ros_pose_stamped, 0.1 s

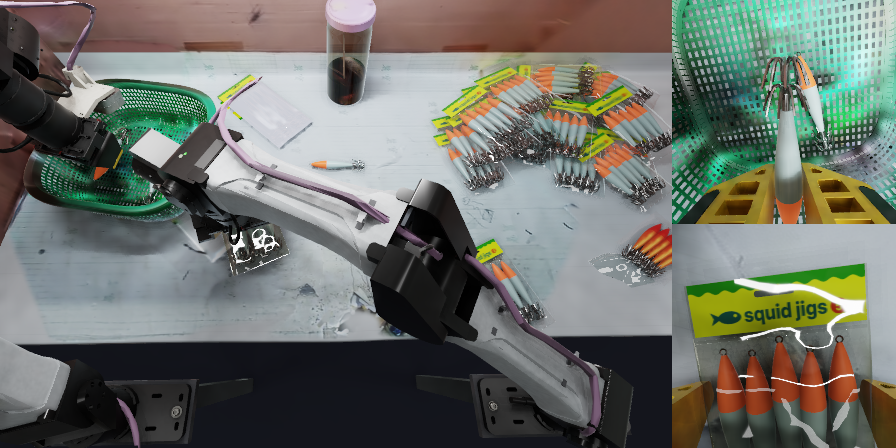R 295 152 37, 26 5 -96, 28 -96 3, 91. L 380 381 99, 15 -4 -99, -27 -96 0, 16. Camera 53 0 550, 41 -1 -91, -2 -100 0
right_pose: {position: {x: 0.2954, y: 0.1519, z: 0.0367}, orientation: {x: -0.980, y: -0.143, z: -0.134, w: 0.005}}
right_gripper: {position: 0.0910}
left_pose: {position: {x: 0.3798, y: 0.3807, z: 0.0985}, orientation: {x: 0.988, y: -0.135, z: 0.074, w: 0.008}}
left_gripper: {position: 0.0157}

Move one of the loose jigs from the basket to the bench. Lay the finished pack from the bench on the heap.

right_pose: {position: {x: 0.3015, y: 0.1479, z: 0.0658}, orientation: {x: -0.978, y: -0.145, z: -0.148, w: 0.022}}
right_gripper: {position: 0.0508}
left_gripper: {position: 0.0000}
